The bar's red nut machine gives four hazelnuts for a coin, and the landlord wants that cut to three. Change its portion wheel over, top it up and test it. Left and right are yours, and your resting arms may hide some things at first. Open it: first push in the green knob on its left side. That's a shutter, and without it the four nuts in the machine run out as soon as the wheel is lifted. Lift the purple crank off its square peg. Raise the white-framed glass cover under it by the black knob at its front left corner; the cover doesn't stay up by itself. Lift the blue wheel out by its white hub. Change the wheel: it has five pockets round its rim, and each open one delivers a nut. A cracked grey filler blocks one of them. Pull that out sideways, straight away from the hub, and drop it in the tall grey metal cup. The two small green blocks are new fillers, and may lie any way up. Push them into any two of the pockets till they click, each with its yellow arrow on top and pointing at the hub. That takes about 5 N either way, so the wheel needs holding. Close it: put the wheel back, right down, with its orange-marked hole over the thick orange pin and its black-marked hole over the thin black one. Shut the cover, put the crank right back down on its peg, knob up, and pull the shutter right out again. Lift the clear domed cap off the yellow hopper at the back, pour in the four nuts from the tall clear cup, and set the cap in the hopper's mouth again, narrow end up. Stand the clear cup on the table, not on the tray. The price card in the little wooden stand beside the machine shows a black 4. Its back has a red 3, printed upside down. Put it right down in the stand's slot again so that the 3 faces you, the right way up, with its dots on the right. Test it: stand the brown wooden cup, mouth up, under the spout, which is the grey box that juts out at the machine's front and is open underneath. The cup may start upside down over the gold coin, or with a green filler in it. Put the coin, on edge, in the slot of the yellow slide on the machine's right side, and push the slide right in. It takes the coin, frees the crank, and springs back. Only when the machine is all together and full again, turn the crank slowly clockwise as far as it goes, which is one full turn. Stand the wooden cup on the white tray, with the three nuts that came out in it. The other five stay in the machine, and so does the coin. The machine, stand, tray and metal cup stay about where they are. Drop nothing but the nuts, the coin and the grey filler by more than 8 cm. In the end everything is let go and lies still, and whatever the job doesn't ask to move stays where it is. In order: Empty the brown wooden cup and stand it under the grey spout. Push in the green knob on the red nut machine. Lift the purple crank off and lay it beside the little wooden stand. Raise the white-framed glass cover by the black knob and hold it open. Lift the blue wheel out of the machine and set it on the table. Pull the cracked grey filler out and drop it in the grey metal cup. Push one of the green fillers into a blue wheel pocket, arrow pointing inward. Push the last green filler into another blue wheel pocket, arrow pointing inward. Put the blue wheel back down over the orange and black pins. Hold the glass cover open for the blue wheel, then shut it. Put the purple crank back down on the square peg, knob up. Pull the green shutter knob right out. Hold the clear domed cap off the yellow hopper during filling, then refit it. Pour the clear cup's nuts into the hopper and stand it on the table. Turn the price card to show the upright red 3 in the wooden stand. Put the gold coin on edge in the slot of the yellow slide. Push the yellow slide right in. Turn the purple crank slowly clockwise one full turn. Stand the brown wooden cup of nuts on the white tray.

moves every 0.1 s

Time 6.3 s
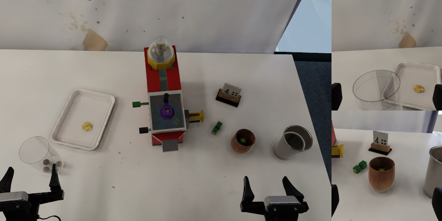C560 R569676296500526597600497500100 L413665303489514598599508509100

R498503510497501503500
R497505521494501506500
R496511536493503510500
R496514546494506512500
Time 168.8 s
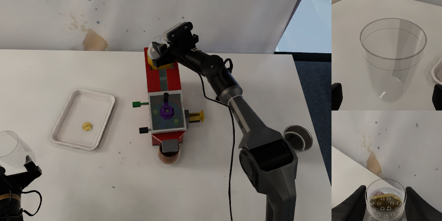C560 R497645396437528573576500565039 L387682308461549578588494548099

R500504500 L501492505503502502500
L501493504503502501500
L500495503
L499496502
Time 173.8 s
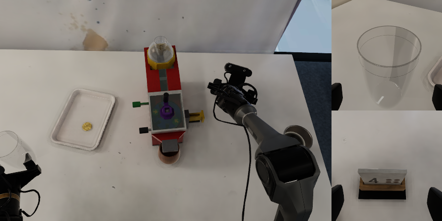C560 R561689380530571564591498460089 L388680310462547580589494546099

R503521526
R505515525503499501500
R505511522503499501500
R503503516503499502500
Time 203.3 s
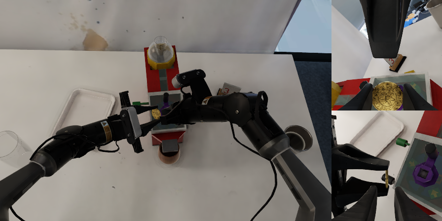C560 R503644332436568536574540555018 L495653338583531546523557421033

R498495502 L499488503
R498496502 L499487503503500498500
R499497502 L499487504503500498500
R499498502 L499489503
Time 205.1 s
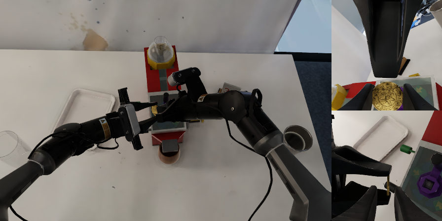C560 R499646335433565536571541557018 L495650339584528547524558422033

R489515507
R495509503
R499504501
R500504500
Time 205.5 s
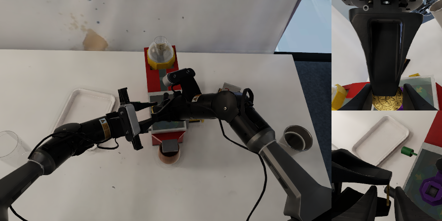C560 R496648336433565536571541557018 L495650339584528547524558422033

R500504500
R500504500
R500504500
R500503499
R500502499
R501502499
hold
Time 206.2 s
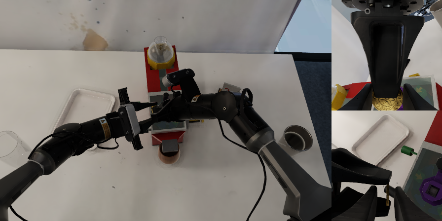C560 R496648336433565535571541557018 L495650339584528547524558422033

hold
hold
hold
hold
R500499501500500500482
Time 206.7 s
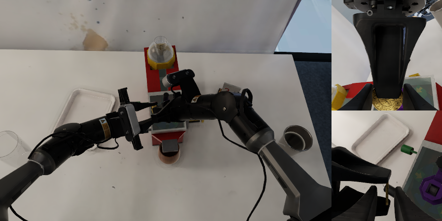C560 R496649336433566535571541557018 L495650339584528547524558422033

R500499500500500500482
R500499500500500500494
hold
hold
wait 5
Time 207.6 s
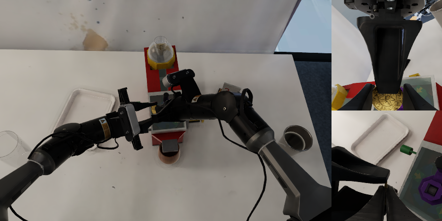C560 R497649336433566535571541557001 L495650339584528547524558422033

L500500500500500500514
L500500500500500500514
L500500500500500500508
hold
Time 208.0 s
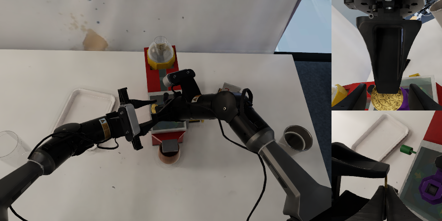C560 R497649336433566536571542556001 L495650339584528547524558422046

hold
hold
L487497492
L473493484
L468491479
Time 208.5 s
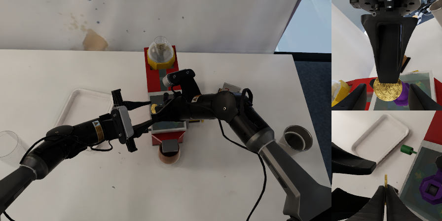C560 R497649336433566535571542556001 L491649337583528548524559423046

L469492478499500499500
R506501502504495497499 L484504484496496495540
R513502504507490494499 L496515489494493491540
R526506508511483489499 L508525494489488485532
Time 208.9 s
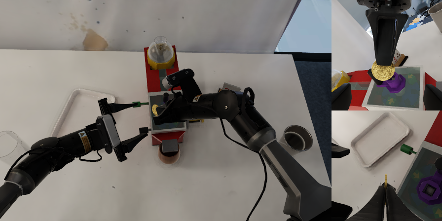C560 R498649336434567533568535564001 L484650331583525550531553421083

R537510514513480486499 L514529498487483482513
R546517519514477483499 L516531499484480482500
R550521521514476482499 L515532499482479483500
R550530522513475481499 L514530496482478485500
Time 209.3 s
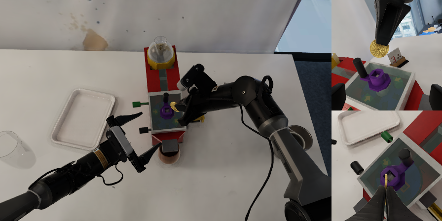C560 R511652341437572529556516582001 L490658329578519560552535422092

R549536523512474481499 L513528494482477487500
R544545523511472482499 L512528490483476489500
R539551522510470483499 L511528487483476491500
R528553520508470486499 L511535483481473494500
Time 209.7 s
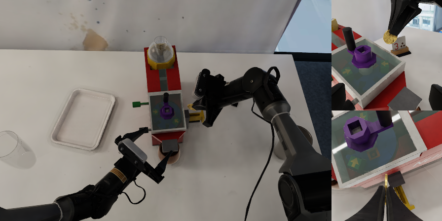C560 R526667351445581519525494597001 L495669323561526575575509435092

R520552518507471488499 L512540481479471496500
R511544515506476491499 L510545483479471498500
R505537512505480493499 L508549485480473500500
R503526509503486495499 L505542489485479501500
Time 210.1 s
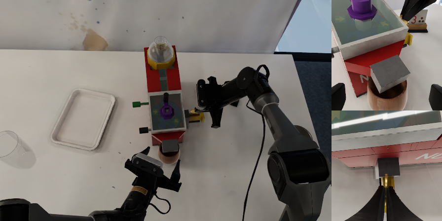C560 R529681356449585510497486599001 L499684317537543582592496461092

R501519507503490497499 L503534492489484502500
R501511503502495498499 L502524495494489502500
R501506501 L502518497496492502500
R502503501 L502510498498495501500
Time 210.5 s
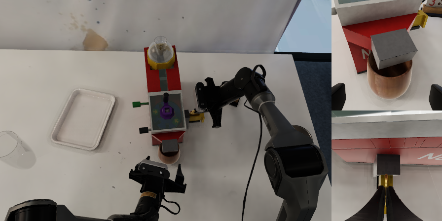C560 R529684357449586508490484598001 L499692315525551582596494474092

R502503500 L502505499
R502503500 L502501499
R502503500 L502500499
R502503500 L503500499
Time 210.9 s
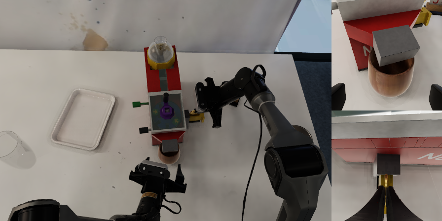C560 R529684357449586508490484598001 L499693315524551583597494476092

R502503500 L503500499
R501502500 L502500499
R501502500
hold
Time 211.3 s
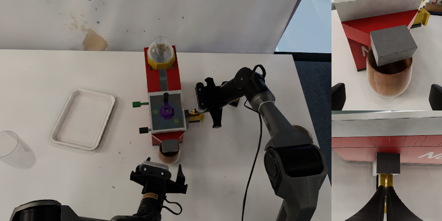C560 R530685357450586509490484598001 L499693315524551583597495475092

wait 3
R500503500499500500499
R500506501
R500508502498500500499
R500508503
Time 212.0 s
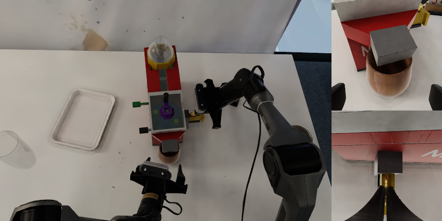C560 R530687357450586507490486599001 L499693315524551583597495475092

R500508503498500500499
R500506504
R499508503498500500499
R499509502
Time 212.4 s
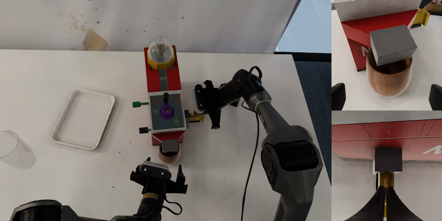C560 R530690358450587506491487599001 L499693315524551583597495475092

R499507502498500500499
R499506501
R499506501
R499505501
R500505501
R500505500
R500505500
R499505500
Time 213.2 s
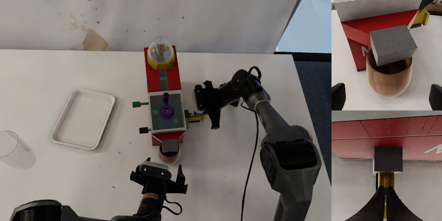C560 R530691358450587506490488599001 L499693315524551583597495475092

R499505500
R500504500
R500504500
R500502500498500500514
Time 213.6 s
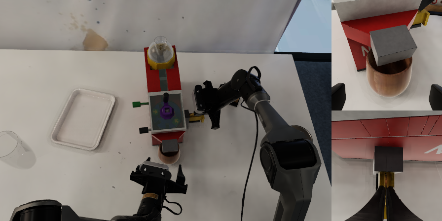C560 R530691358450587505490488599002 L499693315524551583597495475092

R500500500498500500512
R500499500499500500508
R500493501
R499491501
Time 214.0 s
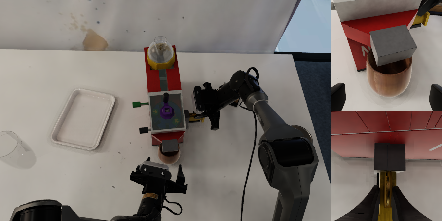C560 R530694358451587503490491599012 L499693315524551583597495475092

R499491501
R500491501
R500492501
R500493500
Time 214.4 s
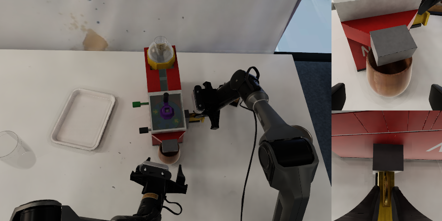C560 R530693359451587504490490599012 L499693315524551583597495475092

R499494499
R500497499
hold
hold
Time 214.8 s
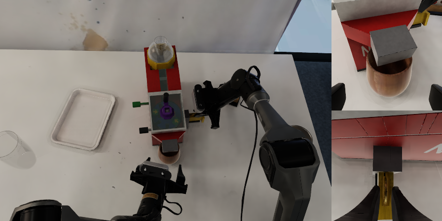C560 R530691359450587505490489599012 L499693315524551583597495475092

hold
R509499501
R517498502
R524497503499501500494
R528497505500502501494
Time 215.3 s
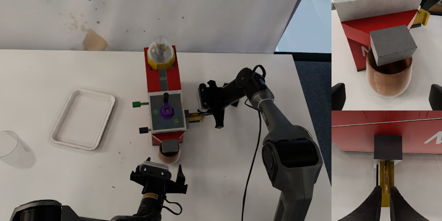C560 R534691359450587504491490599006 L499693315524551583597495475092

R523500504499505503500
R516504504498508505500
R510508503496513508500
R507512503495517510500
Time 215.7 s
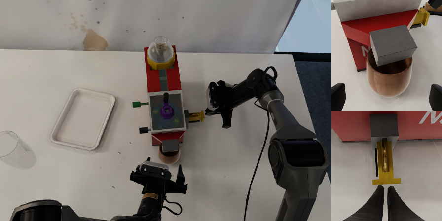C560 R540691359448585505497492600003 L499693315524551583597495475092

R508513505495519511500
R508512508495520511500
R506511507496517509500
R504513505497514507500
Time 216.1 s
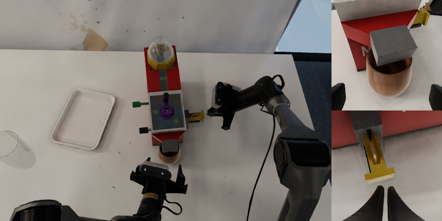C560 R542694360441580512516498599003 L499693315524551583597495475092

R500518503498509505500
R497521502499506503500
R497517502499504502500
R499513501
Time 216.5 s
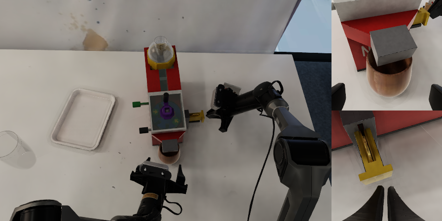C560 R542698361439578515524500597003 L499693315524551583597495475092

R499509501
R499507501
R499507500
R500507500
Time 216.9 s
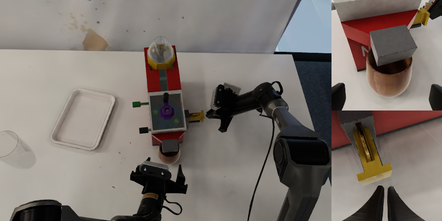C560 R542699361439578515525500597003 L499693315524551583597495475092

R500506500
R500504500
hold
hold
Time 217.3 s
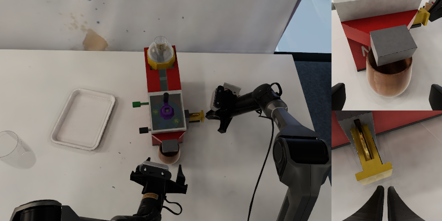C560 R541701361439578515525501597003 L499693315524551583597495475092

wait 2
R493500499
R487500499
R483499498
R480498497
R479498497
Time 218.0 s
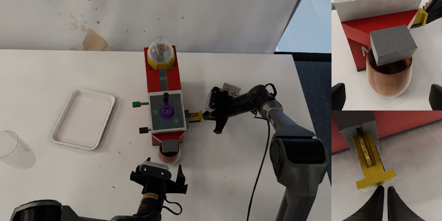C560 R538702361440578516525500597003 L499693315524551583597495475092

R477496497
R475495496
R474495496
R471496494
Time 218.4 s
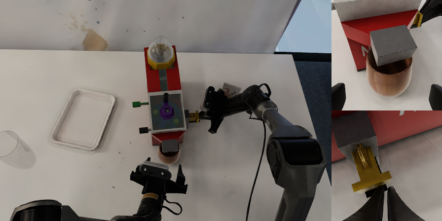C560 R534701361441579518527498596003 L499693315524551583597495475092

R467497492
R470499490498498502500
R476500490497497502500
R486500491497498501500
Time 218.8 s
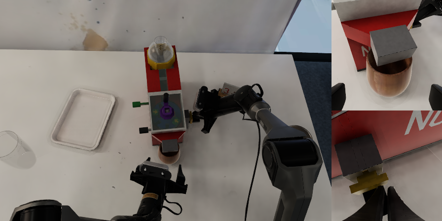C560 R529701361441578519527497596003 L499693315524551583597495475092

R489500492497498501500
R490499492498498501500
R490499492498497501500
R492500493498498501500
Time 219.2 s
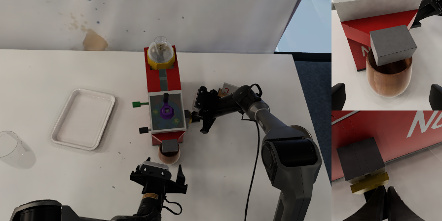C560 R528701361440578519527498596003 L499693315524551583597495475092

R493500494
R494500494
R494500494
R495500494
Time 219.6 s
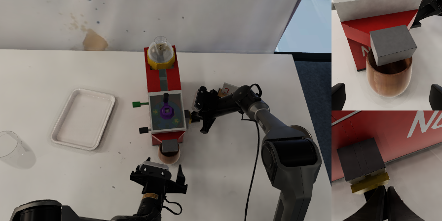C560 R528701361440578519528498596003 L499693315524551583597495475092

R494500494
R493500494
R491500494
R492500494
R492500494
R504500496
R515500497499497501500
R526500499
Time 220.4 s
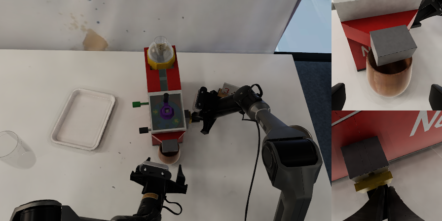C560 R529701360440578516526500596003 L499693315524551583597495475092

R537500502
R542498507
R543496509
R534483510502501498538
